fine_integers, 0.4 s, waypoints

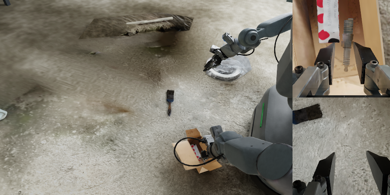R 371 -272 185, 57 5 -82, 9 -100 0, 40. L 224 223 42, 20 -27 -94, -81 -58 -1, 23. Camera 261 808 993, 29 -63 -72, -91 -42 0
37072,-27206,18514,-29702,-1319,-9407,3967,22369,22338,4248,26256,-13489,4653,2315

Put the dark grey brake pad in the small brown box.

37071,-27212,18512,-29697,-1321,-9403,3974,22354,22295,6400,26255,-13497,4649,2222
